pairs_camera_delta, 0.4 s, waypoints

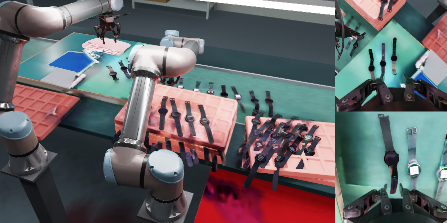R 1 -135 1678, -8 93 36, 97 16 -20, 41. L -326 -393 1634, 0 79 61, -93 23 -30, 60. Camera 940, 0 -79 -61

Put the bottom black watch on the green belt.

R: position x=+21 y=-88 z=-92 rotation rx=+4.2 ry=+2.9 rz=+0.3 grip=-1 | L: position x=+0 y=+0 z=+0 grip=+1
